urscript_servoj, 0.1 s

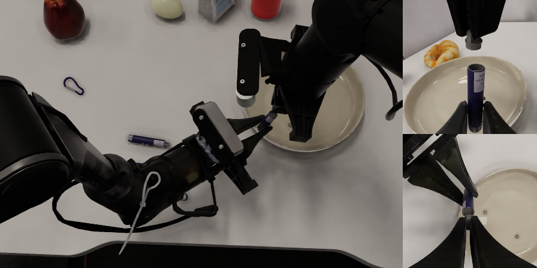R joints 36 97 -73 6 59 -58, 285 -82 167, 7 19 -98, 100 -1 7, 3. L joints -55 122 -38 -1 -67 14, 287 -60 91, 61 -75 -24, -79 -58 -19, 11. Camera -9 -8 715, 41 5 -91, 7 -100 -2
servoj([0.6261, 1.6974, -1.2731, 0.1117, 1.0289, -1.0101]) # right
rq_move(247) # right
servoj([-0.9675, 2.1348, -0.6699, -0.0244, -1.1708, 0.2404]) # left
rq_move(226) # left

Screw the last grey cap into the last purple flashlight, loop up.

servoj([0.6235, 1.6942, -1.2644, 0.1108, 1.0250, -1.0439]) # right
rq_move(255) # right
rq_move(255) # left
